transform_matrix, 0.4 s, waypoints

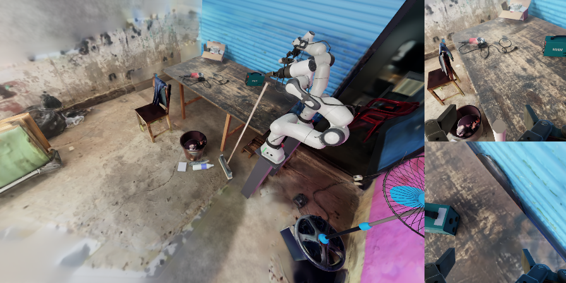R 629 -768 420, 42 -23 -88, -47 -88 1, 88. L 326 132 552, 79 -21 -58, -33 -93 -12, 88. Camera -281 1294 1109, 47 -46 -75, -64 -77 8
right matrix: 0.777 -0.466 0.423 0.629 -0.405 -0.885 -0.232 -0.768 0.482 0.009 -0.876 0.420; gripper: 0.088
left matrix: 0.512 -0.334 0.791 0.326 -0.290 -0.934 -0.207 0.132 0.808 -0.124 -0.575 0.552; gripper: 0.088

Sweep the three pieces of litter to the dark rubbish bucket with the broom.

right matrix: 0.782 -0.458 0.422 0.630 -0.399 -0.889 -0.225 -0.769 0.478 0.007 -0.878 0.420
left matrix: 0.516 -0.300 0.802 0.321 -0.297 -0.941 -0.161 0.141 0.803 -0.156 -0.575 0.560
